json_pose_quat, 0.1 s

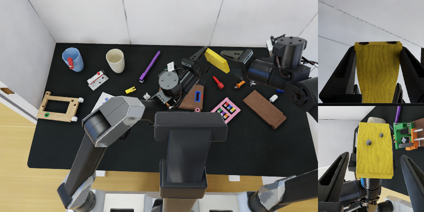R 364 -158 375, 60 62 -50, -22 -47 -85, 72. L 415 -106 334, 77 -63 14, 22 45 86, 56. Camera -30 40 968, 39 1 -92, 1 -100 -1
{"right": {"position": [0.364, -0.158, 0.375], "rotation": [0.447, -0.827, 0.256, -0.226], "gripper": 0.072}, "left": {"position": [0.415, -0.106, 0.334], "rotation": [0.741, 0.503, 0.422, 0.140], "gripper": 0.056}}

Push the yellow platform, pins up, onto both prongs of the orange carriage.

{"right": {"position": [0.364, -0.158, 0.378], "rotation": [0.448, -0.825, 0.257, -0.229]}, "left": {"position": [0.415, -0.106, 0.335], "rotation": [0.743, 0.500, 0.422, 0.139], "gripper": 0.016}}
